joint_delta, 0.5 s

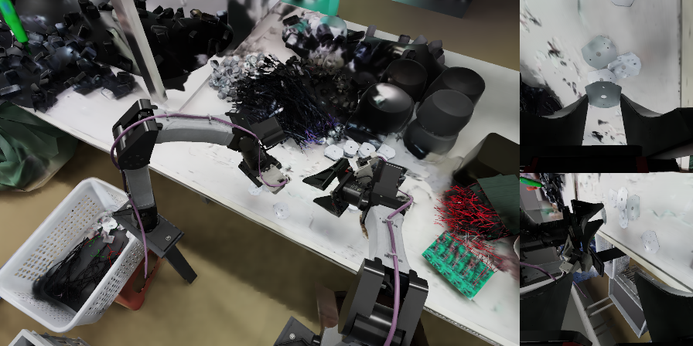R joints 15 97 66 -21 -53 36, 318 -71 178, 15 87 -46, 7 -48 -88, 87. L joints -32 102 74 -46 7 72, 325 120 85, 17 -24 -96, -95 23 -22, 44. Camera -92 -187 908, 43 31 -85, 59 -81 0

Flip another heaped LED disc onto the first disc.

R515532446638427549501 L545337333709662473489
